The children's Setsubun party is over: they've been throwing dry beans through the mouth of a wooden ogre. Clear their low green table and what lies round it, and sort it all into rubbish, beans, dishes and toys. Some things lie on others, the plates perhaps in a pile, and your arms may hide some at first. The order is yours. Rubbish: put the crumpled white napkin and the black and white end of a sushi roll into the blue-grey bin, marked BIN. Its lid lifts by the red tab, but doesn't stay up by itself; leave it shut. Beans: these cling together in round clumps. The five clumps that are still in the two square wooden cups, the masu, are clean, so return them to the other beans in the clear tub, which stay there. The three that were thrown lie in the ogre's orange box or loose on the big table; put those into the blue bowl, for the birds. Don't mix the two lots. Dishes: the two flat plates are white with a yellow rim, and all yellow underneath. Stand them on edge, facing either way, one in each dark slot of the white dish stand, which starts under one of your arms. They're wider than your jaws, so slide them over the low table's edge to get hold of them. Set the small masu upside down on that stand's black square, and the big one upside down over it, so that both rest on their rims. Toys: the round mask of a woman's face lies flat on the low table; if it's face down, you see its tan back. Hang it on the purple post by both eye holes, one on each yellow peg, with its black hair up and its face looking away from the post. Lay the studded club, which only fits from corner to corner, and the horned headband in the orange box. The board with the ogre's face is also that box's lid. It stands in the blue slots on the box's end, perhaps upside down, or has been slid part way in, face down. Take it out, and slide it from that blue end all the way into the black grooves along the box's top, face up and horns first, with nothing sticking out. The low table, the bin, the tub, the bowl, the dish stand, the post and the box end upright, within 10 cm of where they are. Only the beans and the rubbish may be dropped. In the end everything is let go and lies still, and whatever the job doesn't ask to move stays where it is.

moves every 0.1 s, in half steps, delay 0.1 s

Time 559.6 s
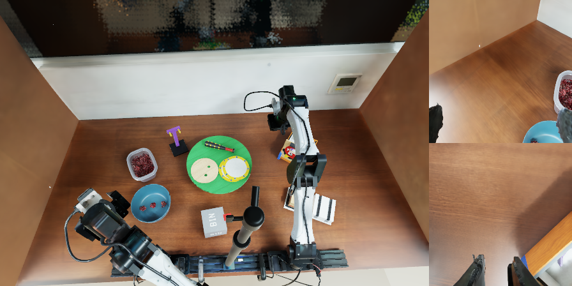C556 R558713412488596526598506521016 L406669309430544555562499579090

R341526435492404499500
R340534441494404499500
R340532449500406500500
R344532461506410503500
R363540477508422503500
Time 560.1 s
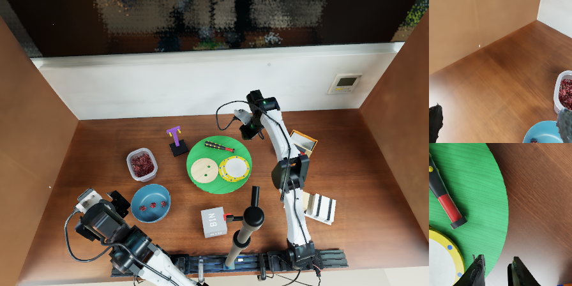C556 R526713401477596515568505573016 L406669309430544555562499579090

R384542483508434503500
R415538492508450503500
R435528494506460503500
R460524500504474504500
R476530498498484502500
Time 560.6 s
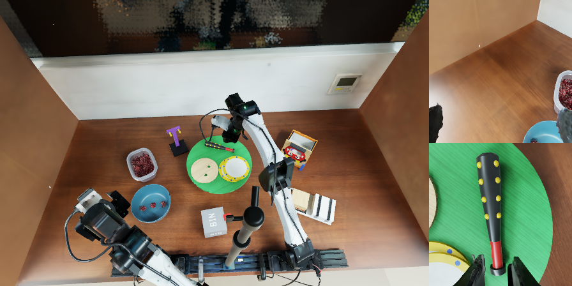C556 R507713398469594514537498593016 L406669309430544555562499579090

R484536498494492501500
R486538497494494501500
R486538497492496501500
R489534491490496499500
R489522493494496501500
